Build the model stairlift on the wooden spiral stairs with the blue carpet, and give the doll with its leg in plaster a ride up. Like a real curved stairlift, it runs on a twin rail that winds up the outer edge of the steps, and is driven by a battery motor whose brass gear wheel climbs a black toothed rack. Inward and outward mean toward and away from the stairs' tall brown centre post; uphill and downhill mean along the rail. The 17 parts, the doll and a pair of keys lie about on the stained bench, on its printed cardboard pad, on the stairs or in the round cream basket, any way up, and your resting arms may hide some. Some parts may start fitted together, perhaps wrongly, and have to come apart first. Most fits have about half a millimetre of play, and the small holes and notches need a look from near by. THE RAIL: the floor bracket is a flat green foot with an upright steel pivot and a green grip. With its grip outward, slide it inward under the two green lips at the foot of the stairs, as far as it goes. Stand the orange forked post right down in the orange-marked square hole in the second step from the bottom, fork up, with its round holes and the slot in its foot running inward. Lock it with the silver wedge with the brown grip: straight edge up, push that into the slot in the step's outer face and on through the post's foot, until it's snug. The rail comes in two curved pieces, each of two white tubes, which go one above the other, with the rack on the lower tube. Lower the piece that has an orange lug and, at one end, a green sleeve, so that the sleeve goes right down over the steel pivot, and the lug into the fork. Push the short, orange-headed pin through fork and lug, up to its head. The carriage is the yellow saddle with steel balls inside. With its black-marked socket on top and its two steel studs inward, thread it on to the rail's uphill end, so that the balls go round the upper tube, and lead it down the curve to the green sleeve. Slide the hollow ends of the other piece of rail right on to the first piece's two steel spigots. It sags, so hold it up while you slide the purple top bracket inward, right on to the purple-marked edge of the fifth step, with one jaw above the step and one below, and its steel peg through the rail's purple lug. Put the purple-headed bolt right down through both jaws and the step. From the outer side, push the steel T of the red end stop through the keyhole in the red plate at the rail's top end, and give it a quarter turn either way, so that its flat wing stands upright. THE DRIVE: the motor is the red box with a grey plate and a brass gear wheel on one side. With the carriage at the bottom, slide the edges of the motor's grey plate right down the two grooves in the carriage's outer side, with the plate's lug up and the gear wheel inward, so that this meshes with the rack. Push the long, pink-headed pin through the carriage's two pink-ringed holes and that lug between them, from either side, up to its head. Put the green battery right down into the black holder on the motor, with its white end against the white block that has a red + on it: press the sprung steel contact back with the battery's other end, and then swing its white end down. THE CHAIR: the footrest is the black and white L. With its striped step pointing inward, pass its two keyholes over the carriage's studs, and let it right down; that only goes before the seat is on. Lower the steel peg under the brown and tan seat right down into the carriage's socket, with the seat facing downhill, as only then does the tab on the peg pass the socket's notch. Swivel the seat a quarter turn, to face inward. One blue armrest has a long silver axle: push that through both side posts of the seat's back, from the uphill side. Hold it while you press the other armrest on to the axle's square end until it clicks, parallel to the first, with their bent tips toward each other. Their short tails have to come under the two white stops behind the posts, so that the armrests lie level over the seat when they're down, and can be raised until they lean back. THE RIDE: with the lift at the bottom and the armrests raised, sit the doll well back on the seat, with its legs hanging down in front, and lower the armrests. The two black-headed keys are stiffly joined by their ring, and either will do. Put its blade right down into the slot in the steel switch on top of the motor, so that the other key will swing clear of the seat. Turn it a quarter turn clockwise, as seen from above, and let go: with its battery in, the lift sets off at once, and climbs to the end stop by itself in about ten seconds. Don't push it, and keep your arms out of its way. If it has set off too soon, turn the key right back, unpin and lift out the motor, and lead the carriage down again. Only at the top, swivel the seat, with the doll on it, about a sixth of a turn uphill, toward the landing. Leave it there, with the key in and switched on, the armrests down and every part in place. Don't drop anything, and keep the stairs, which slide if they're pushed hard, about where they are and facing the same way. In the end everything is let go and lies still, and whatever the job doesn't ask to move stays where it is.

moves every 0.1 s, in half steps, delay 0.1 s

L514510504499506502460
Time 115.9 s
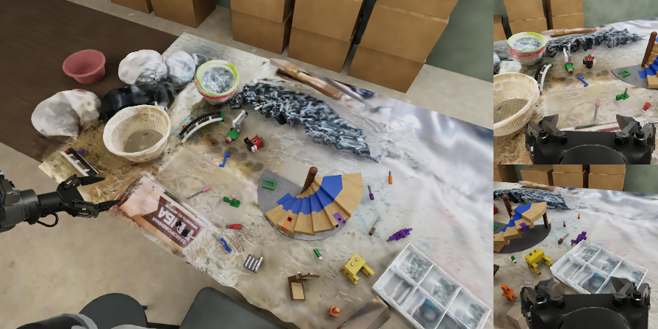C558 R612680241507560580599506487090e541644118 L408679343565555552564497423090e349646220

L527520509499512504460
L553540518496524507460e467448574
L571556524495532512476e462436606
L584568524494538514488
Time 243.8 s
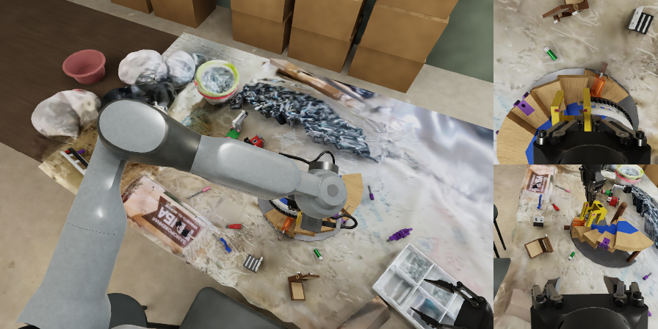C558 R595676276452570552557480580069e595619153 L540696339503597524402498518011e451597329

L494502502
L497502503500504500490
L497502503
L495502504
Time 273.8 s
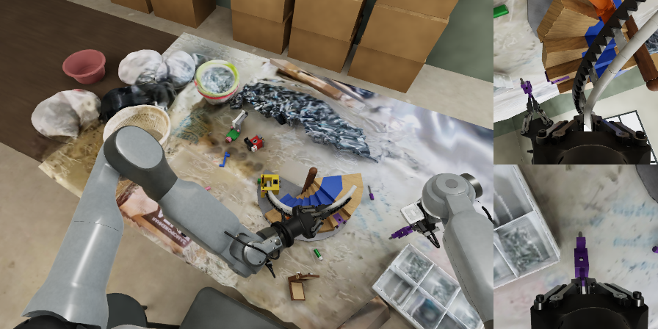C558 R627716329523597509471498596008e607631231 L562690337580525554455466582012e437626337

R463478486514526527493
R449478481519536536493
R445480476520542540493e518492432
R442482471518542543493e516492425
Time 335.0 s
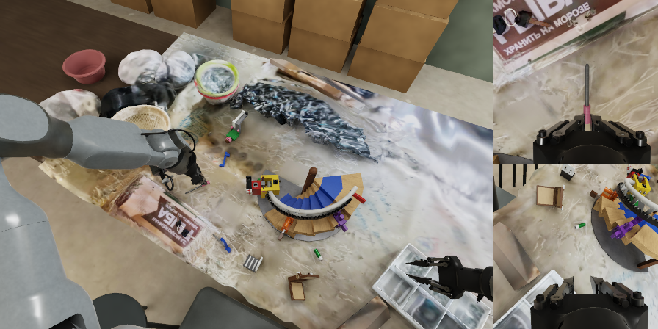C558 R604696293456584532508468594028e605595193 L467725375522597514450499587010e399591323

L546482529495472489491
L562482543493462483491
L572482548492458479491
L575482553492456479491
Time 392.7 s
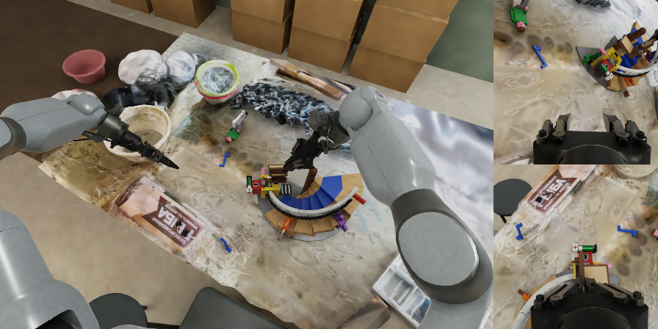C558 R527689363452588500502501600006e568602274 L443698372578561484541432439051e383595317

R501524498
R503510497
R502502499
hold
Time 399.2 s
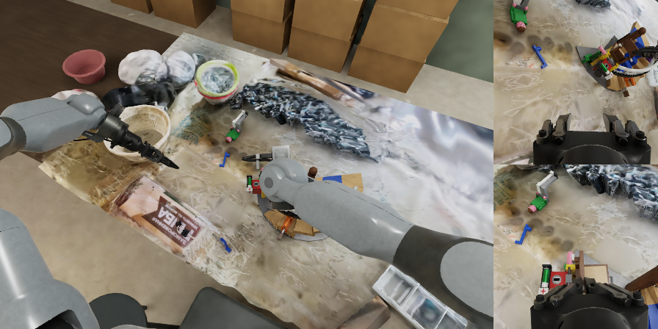C558 R518699364500586551600501499006e577599266 L443698372578561484541432439051e383595317

hold
hold
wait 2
R498500501500500500533
R498500501500500500533
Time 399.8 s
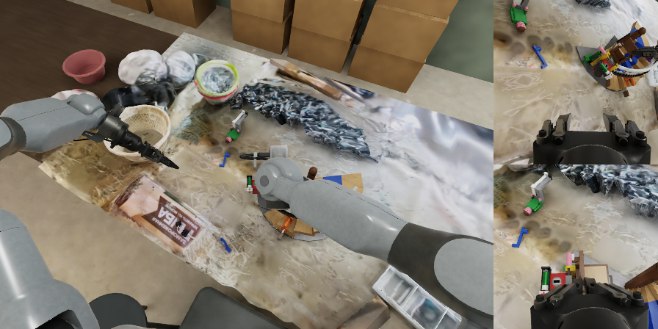C558 R518699365501586551600500498011e576599267 L443698372578561484541432439051e383595317

R498500499501498502527
R498500499501498502508
hold
hold
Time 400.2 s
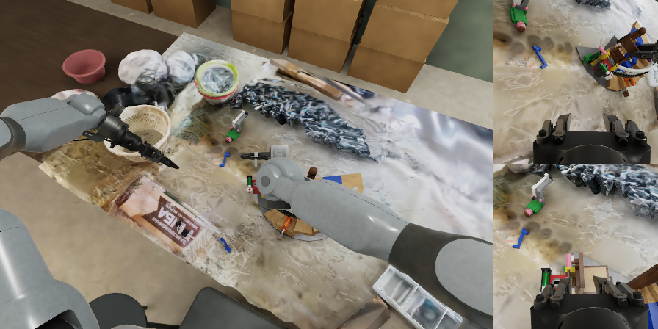C558 R518699365500586552600501498038e577599267 L443698372578561484541432439051e383595317

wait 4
R499482488
R500464477
R498454469
R497456466502496499500e529496471
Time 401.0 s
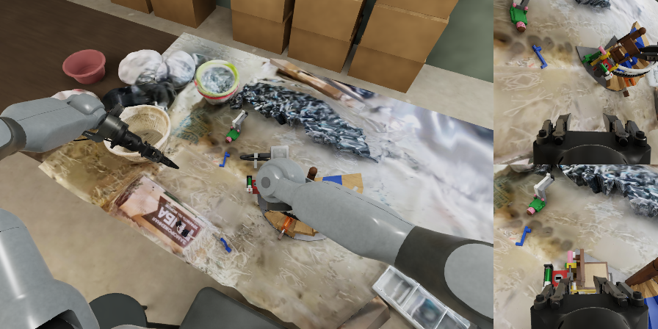C558 R518694361500586551600501498038e579597264 L443698372578561484541432439051e383595317

R486482458507488502500e541516470
R478510452508482506500
R467546428508472506500
R463560419512466507500
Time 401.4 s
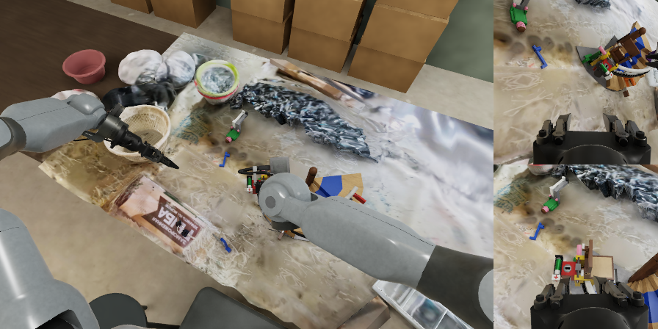C558 R513693352491582557599503513038e587600257 L443698372578561484541432439051e383595317

R458576404511462509500
R458578404511462509500
R459580406510464507500
R459580406510466507500
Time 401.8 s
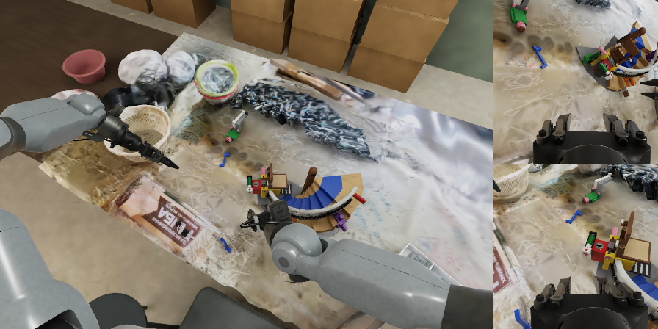C558 R503706335469574560591505541038e596609250 L443698372578561484541432439051e383595317

R456580404510466507500
R458580404510464507500e527564472
R463572413508468508500e522560475
R472566425506476507500
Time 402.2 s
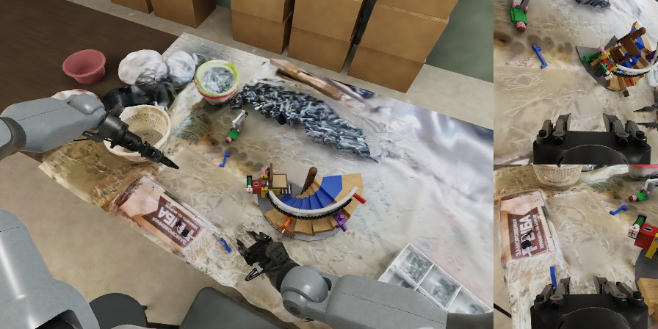C558 R495718320452566558579504561038e600618246 L443698372578561484541432439051e383595317

R481546447503484503500
R487534462501490502500
R496516485
R502510493
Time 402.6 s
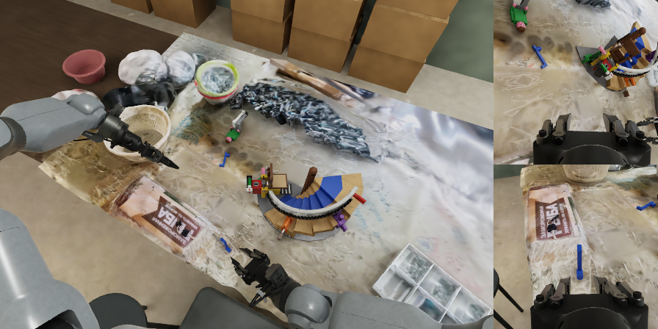C558 R491725311444563554572504570038e601624244 L443698372578561484541432439051e383595317

R502502501
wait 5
R494512508
R483522515
R475528522
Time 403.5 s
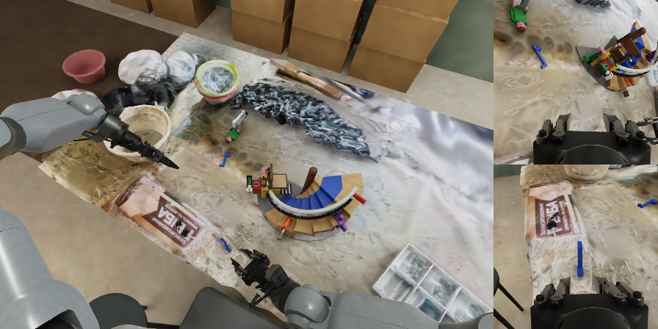C558 R490728312445563554572504569038e600626247 L443698372578561484541432439051e383595317

R469528523
R474524520
R479518514
R488510508
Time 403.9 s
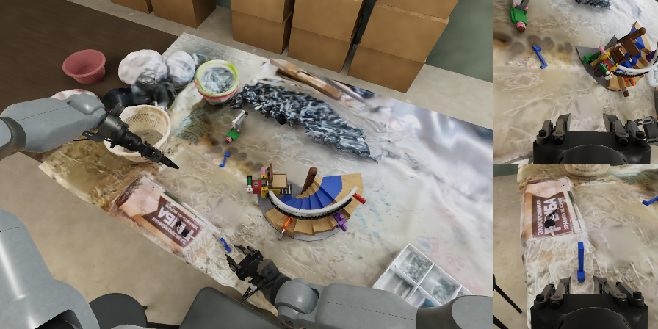C558 R486732315444563554572504570038e597630252 L443698372578561484541432439051e383595317

R495502504
hold
hold
hold
R499498502501502502462
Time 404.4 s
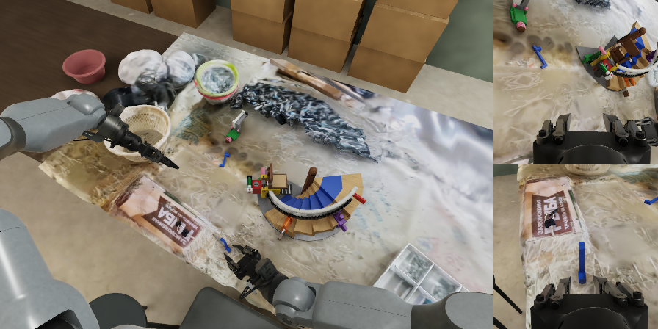C558 R485733316444563554572504570038e596631253 L443698372578561484541432439051e383595317

R498500501501502502462
R499502498500500500474
R502500499500500500489
R502500499500500500489
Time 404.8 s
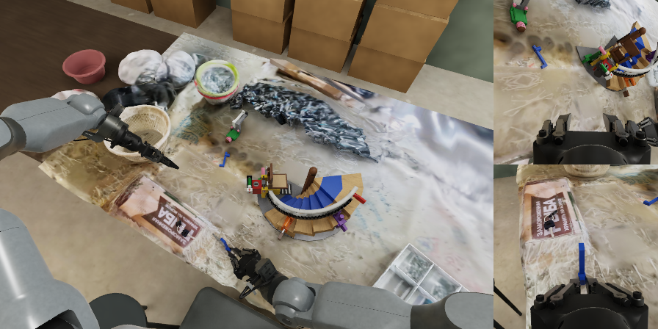C558 R485733316444563554572504569011e596630253 L443698372578561484541432439051e383595317

R502500499500500500489
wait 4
R500482500
R500464500
R499446502
R501438504
R513448511502510501490
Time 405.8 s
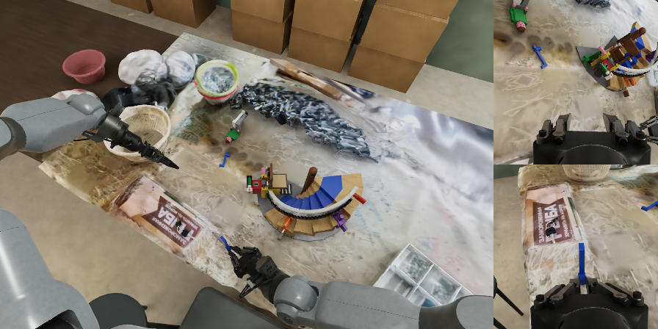C558 R485726316444563554572505569011e597627251 L443698372578561484541432439051e383595317

R524460518505518503490
R542466523505530505490
R557464532508540506490e521524465
R563462532508544508490e519532465
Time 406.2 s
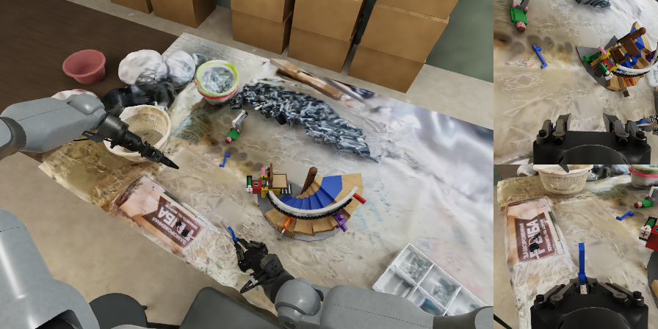C558 R492718321453560565583503556011e600626247 L443698372578561484541432439051e383595317

R565462531507546509490
R567462531507546509490
R565460531508546508490
R560464529507542509490
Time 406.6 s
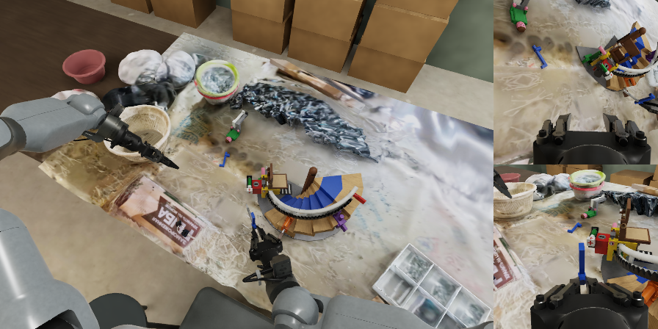C558 R507710329476553581597505526012e602631243 L443698372578561484541432439051e383595317

R551466525506536507490
R537476527505526505490
R519484530503518503490
R509494533501508502490
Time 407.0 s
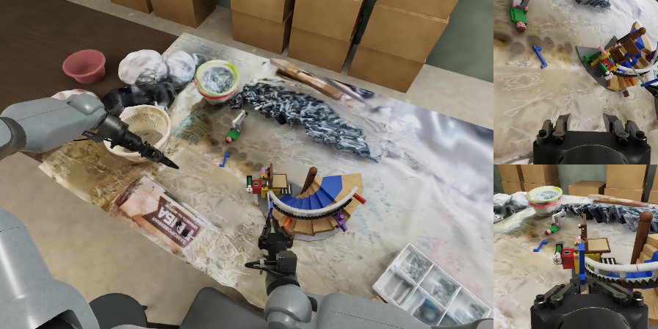C558 R517704335495550587600508501012e601634245 L443698372578561484541432439051e383595317

R499496534e494510510
R501498518
R500500506
hold
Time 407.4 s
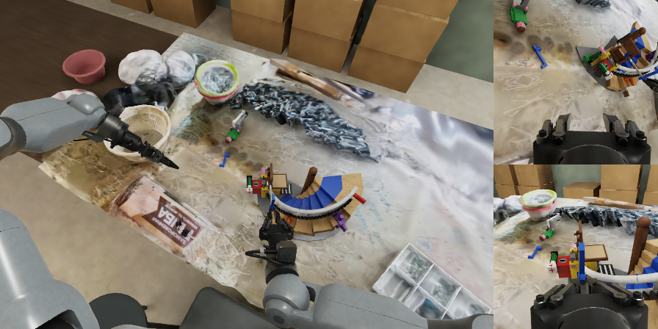C558 R517703339495549587600509501012e600635246 L443698372578561484541432439051e383595317

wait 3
R501502504
R502502508500502500490
R501500510
R497500511
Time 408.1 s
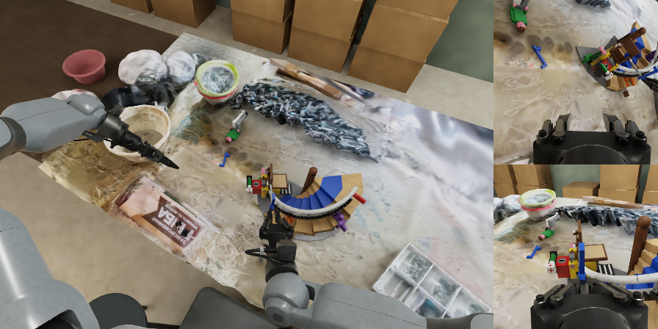C558 R518704340496549587600509500012e600635246 L443698372578561484541432439051e383595317

R499500511
R498500509
R498500509
R499498511
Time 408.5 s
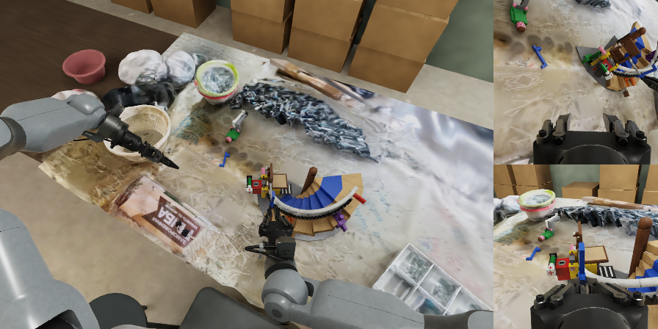C558 R517704342496549587600509500012e599635247 L443698372578561484541432439051e383595317

R499498511
R499498511
R499498511
R501498510
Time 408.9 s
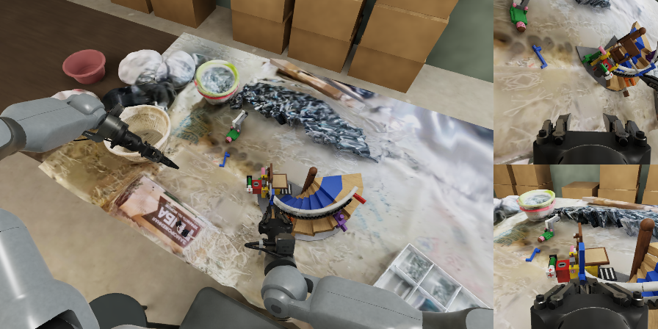C558 R517704344496549587600509500012e599635248 L443698372578561484541432439051e383595317

R501498510
R500500508
R499500504
hold
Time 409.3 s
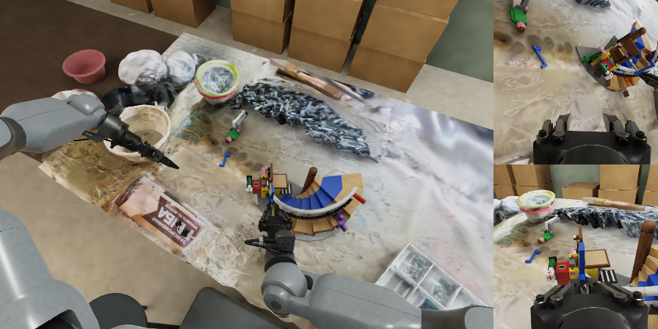C558 R517704345496549587600509500012e598635249 L443698372578561484541432439051e383595317

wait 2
R500498508
R501498516
R500500523
R500500523
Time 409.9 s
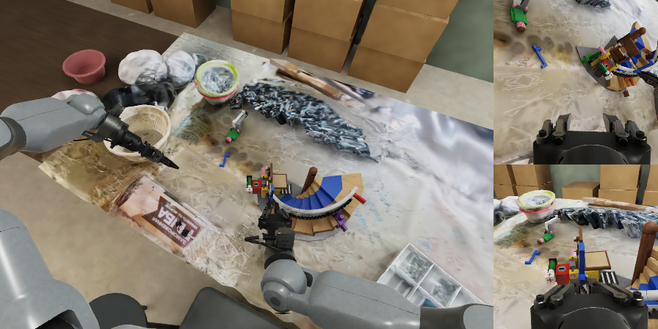C558 R517704348496549587600509500012e598635250 L443698372578561484541432439051e383595317

R500498523
R500498521500502500490
R500500521
R499500519
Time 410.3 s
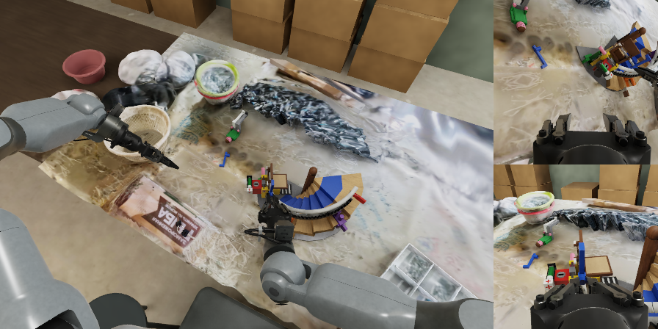C558 R517704352497549587600509499012e597635252 L443698372578561484541432439051e383595317

R499500511
R499500504
hold
hold
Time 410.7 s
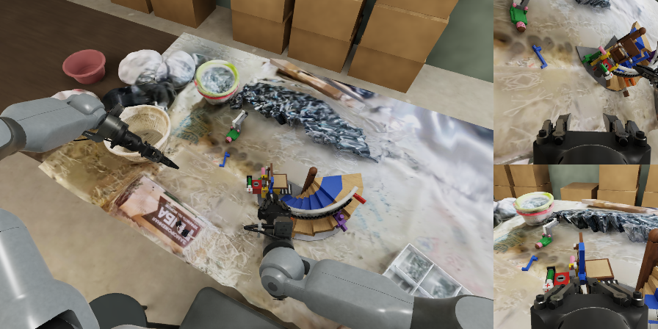C558 R517704354497549587600509499012e596635253 L443698372578561484541432439051e383595317

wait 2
R499500504
R500500508
R500500508
R500500508
R500500508
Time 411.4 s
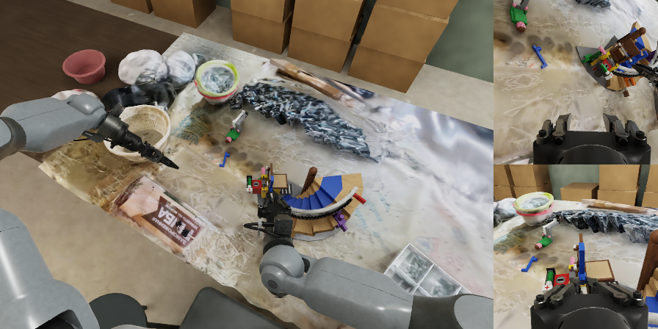C558 R517704355497549587600509499012e596635253 L443698372578561484541432439051e383595317

R501498510
R501498510
R501500510
R500500508
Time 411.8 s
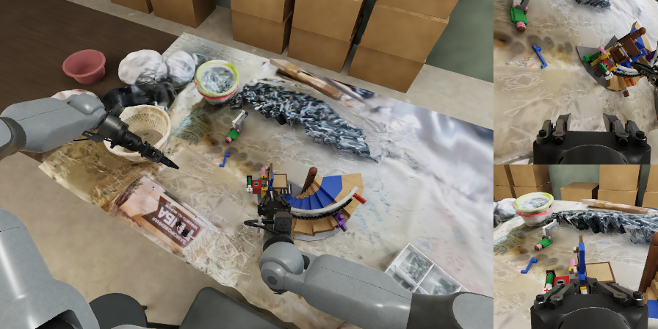C558 R517704357497549587600509499012e595635254 L443698372578561484541432439051e383595317

R499500504
hold
hold
hold
L505504503507508502473
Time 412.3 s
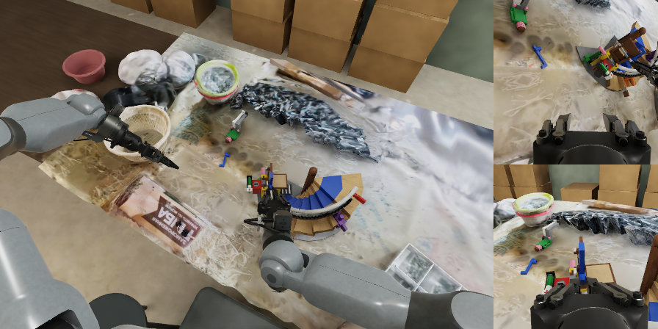C558 R517704358497549587600509499012e595635254 L443698372578561484541432439051e384595317

L510510506516516504473
L518516512532530510480
L521524515544540515495
L533524515549548513500
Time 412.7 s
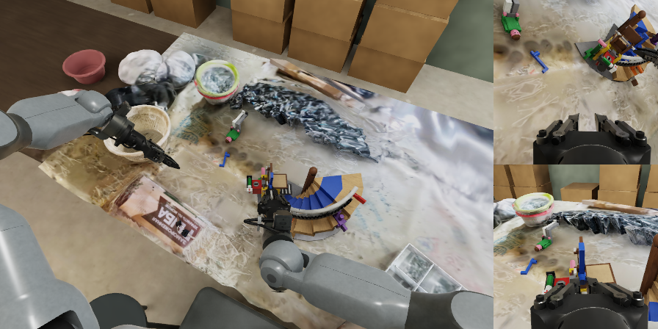C558 R517704358497549587600509499012e595635254 L444701374571568483533446423025e387593318

L534526517551552512500
L534528517551552512500
L533528515551552512500e521484502
L531526514551554511500e516486499
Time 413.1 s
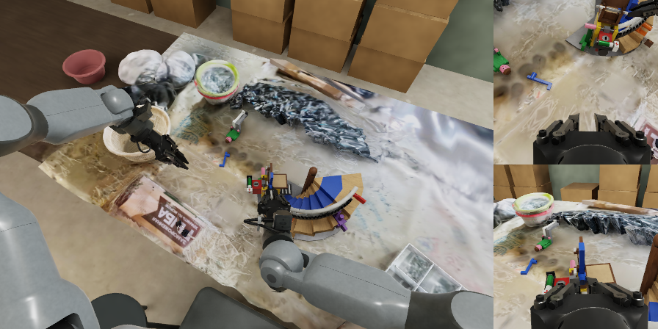C558 R517704358497549587600509499012e595635254 L449707380558581488503482402025e394589320

L535524515550556509500
L534526517550556509500
L532528516550558507500
L525530514548560507500
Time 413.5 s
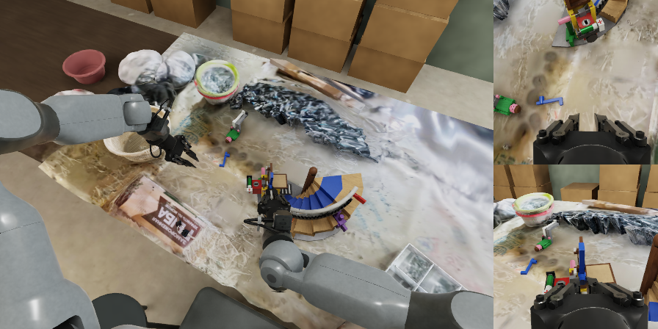C558 R517704358497549587600509499012e595635254 L456712386549587499463520409025e399586321

L524532512545560506500e511508509
L523530514543560505500e501518510
L525528516542562503500
L526524518540566503500
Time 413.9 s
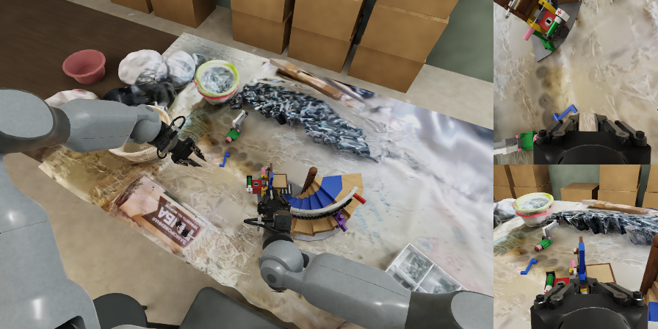C558 R517704358497549587600509499012e595635254 L462717392546588509428543446025e403587323

L526524518538568504500
L522520527538568504500e501538518
L520520528535568507500e505540519
L521516531531568508500
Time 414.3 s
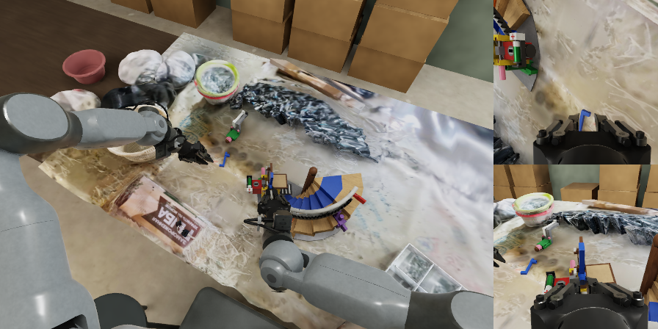C558 R517704358497549587600509499012e595635254 L468721395548587509412548502025e405593326

L521512531529572508500
L520508534527572513500
L517508537527570515500
L523504537526572518500
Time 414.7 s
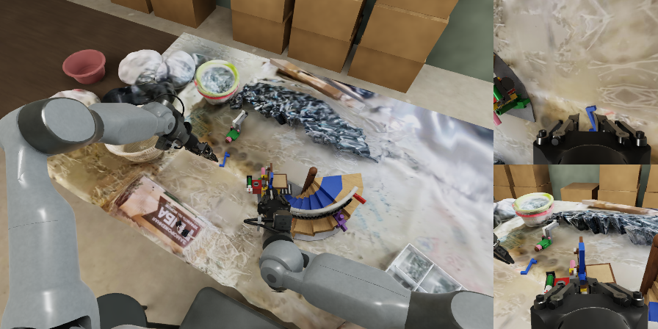C558 R517704358497549587600509499012e595635254 L475723400544590501429533562025e416600331

L518506534523570523500
L521500536522568527500
L518498534523568529500
L519498532521566531500
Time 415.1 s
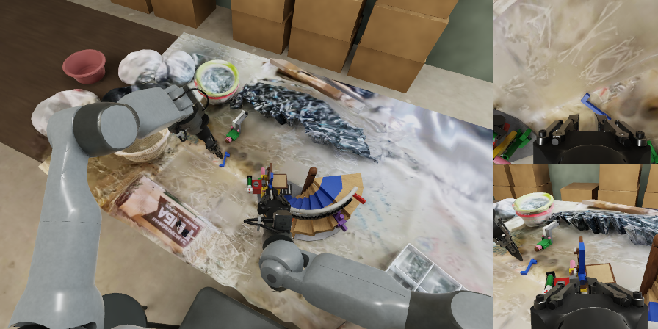C558 R517704358497549587600509499012e595635254 L479724403529596497461514591025e431603334

L519498530519564532500
L520496526516554529500
L515496525515546525500
L509498516511532518500e528512496
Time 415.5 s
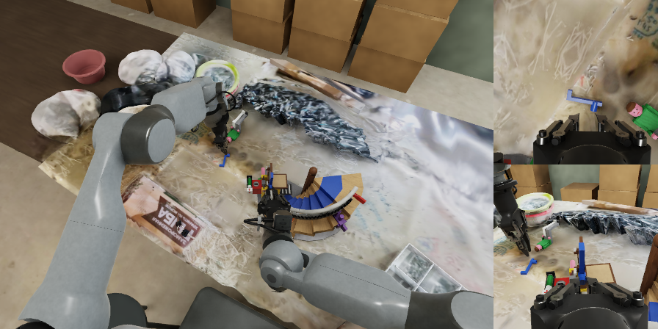C558 R517704358497549587600509499012e595635254 L484724407505600503506497600025e447607333

L505498511506520513500e510510499
L505498505502508506500
L505500503
hold
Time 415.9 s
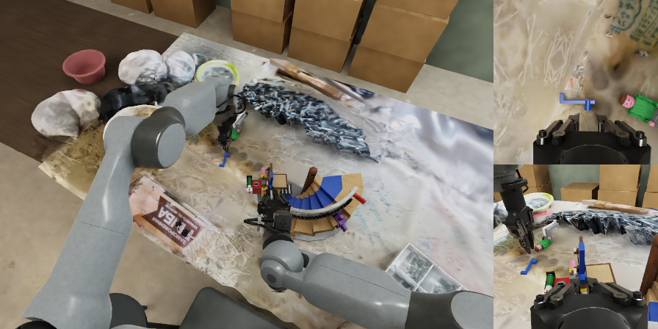C558 R517704358497549587600509499012e595635254 L485724408500600505515495599025e451609332

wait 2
L501516502502500501500
L501532504504498505500
L502546499502500506500
L501548504501500504500
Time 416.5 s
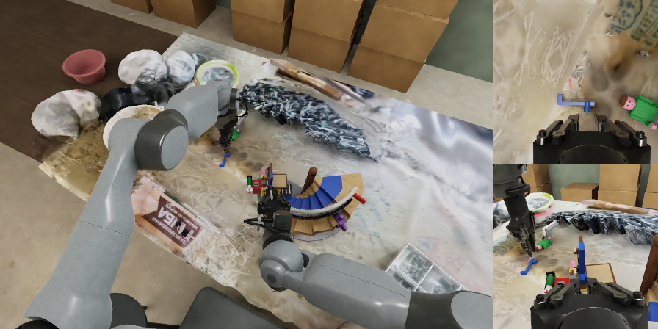C558 R517704358497549587600509499012e595635254 L485729408497600507515494599025e452612333

L497540505
L499530504
L503514503e489516505
L502504501e488506503
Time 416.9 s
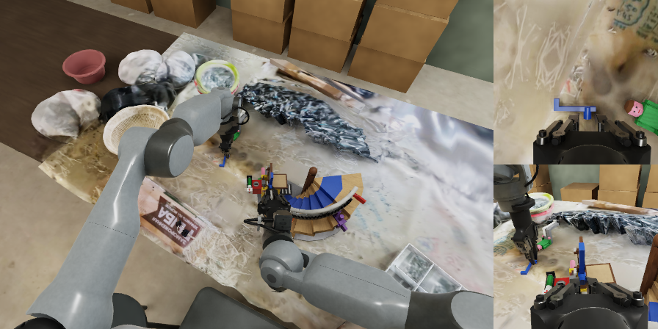C558 R517704358497549587600509499012e595635254 L484735409496600507515494599025e453618333

L504498501
hold
hold
L500500500500500500475
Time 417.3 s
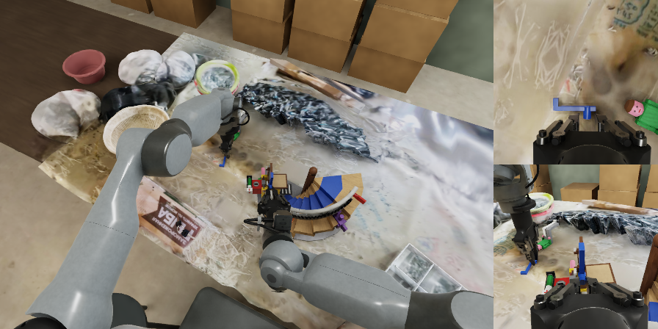C558 R517704358497549587600509499012e595635254 L485736409496600507515494599025e452619333

L500500500500500500475
L501500502500500500485
L501498502500500500490
L500500500500500500490
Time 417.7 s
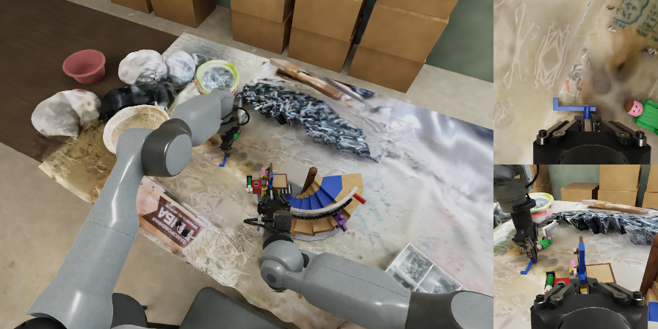C558 R517704358497549587600509499012e595635254 L485736409496600507514494599011e452619333

L501500498500500500490
hold
hold
hold
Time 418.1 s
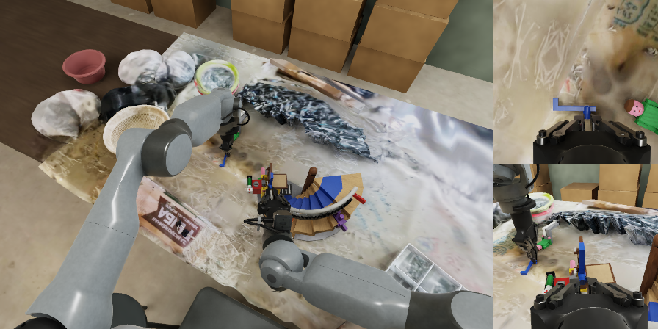C558 R517704358497549587600509499012e595635254 L485736409496600507514494599011e452617333

hold
L501480502
L501462502
L501446502
L499444498499498498490
L504458493495490491490
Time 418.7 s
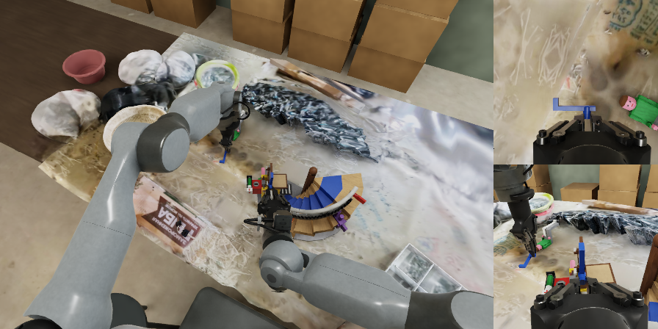C558 R517704358497549587600509499012e595635254 L485726409497600507514493599011e450613333

L509474489490484486490e462490506
L519482480481474476490e449508512
L535480478478464465490
L535478478475460461490
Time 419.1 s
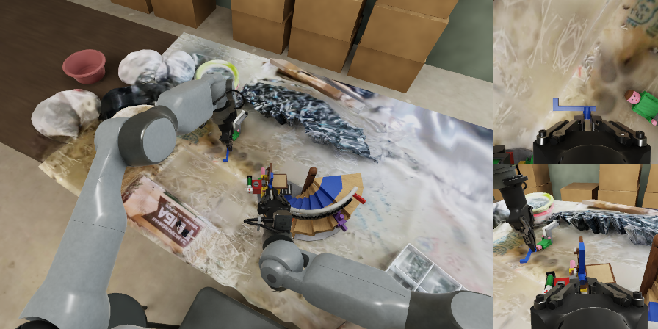C558 R517704358497549587600509499012e595635254 L490721406513599497495504600011e443611334

L536478471471460463490
L536478473469460463490
L535478476466460462490
L535480476464462462490
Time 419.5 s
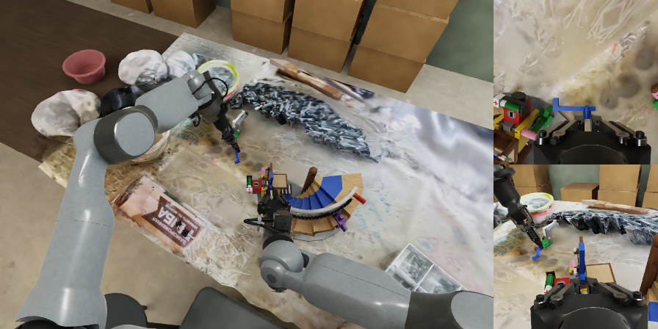C558 R517704358497549587600509499012e595635254 L496715402539591485473527593011e433614336

L535480478464462462490
L538478481464464462490
L534480480462464463490
L536482479461466463490
